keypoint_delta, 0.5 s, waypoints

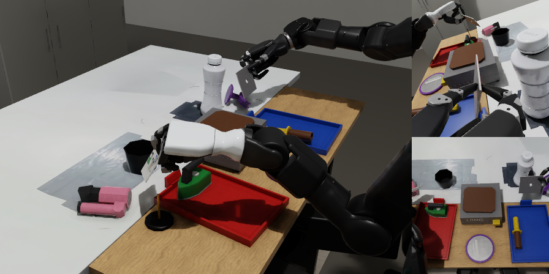R 117 428 1198, -46 29 -84, -79 29 53, 1, tips 20 79 202, 16 106 199, 3 68 134, -20 76 137, -43 84 138. L -90 442 744, -70 60 38, -70 -69 -19, 2, tips 7 98 181, 9 124 177, 20 97 133, 42 104 129, 65 111 125. Camera 578, 0 48 88, 100 -1 0

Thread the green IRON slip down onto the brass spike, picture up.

R500499499496502503503499498t500500500i500500500 L530542475481476487471473484t500500500i500501500
